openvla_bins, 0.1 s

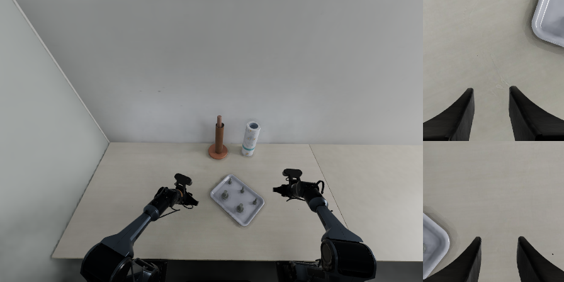R 371 248 872, 5 28 96, 100 7 -7, 33. L -122 267 851, 18 28 94, 92 30 -26, 32. Camera 952, 0 -66 -75

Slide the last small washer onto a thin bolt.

128 128 128 128 128 128 84 128 128 128 128 128 128 83
